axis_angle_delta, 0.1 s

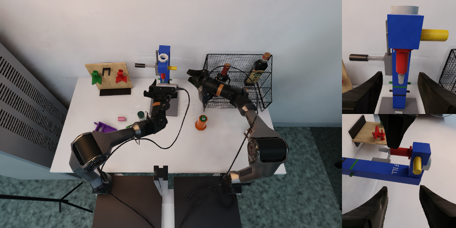R 404 -99 326, 56 82 -12, -4 17 98, 46. L 394 27 293, 99 -6 -16, -6 -100 0, 49. Camera -110 0 965, 46 -2 -89, 0 -100 2

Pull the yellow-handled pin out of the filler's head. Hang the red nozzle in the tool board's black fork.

right position: 0.3 1.7 1.7; rotation: 0.70 0.11 0.71 7.0; gripper: 4.6
left position: 0.0 0.0 0.0; rotation: 0.08 -0.55 0.83 0.2; gripper: 5.0
